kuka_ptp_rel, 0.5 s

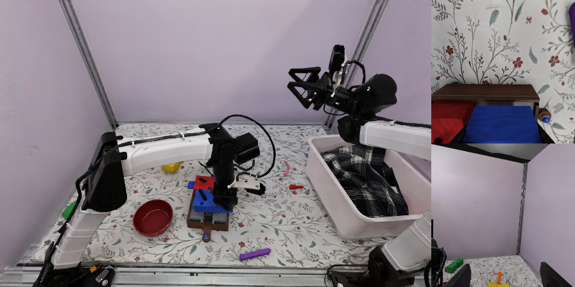R joints 9 90 63 64 -61 29, 358 -188 429, 23 92 30, 96 -27 9, 72. L joints -62 130 120 -74 4 32, 205 -21 105, 0 -13 -99, -100 9 -1, 60. Camera -172 9 649, 77 2 -64, 2 -100 -1

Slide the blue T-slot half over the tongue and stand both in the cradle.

R: PTP_REL {A1 0.11, A2 0.07, A3 0.03, A4 -0.06, A5 0.07, A6 -0.12}
R: GRIP(73.1)
L: PTP_REL {A1 -0.03, A2 0.19, A3 0.36, A4 -0.17, A5 -0.03, A6 -0.16}
L: GRIP(18.5)
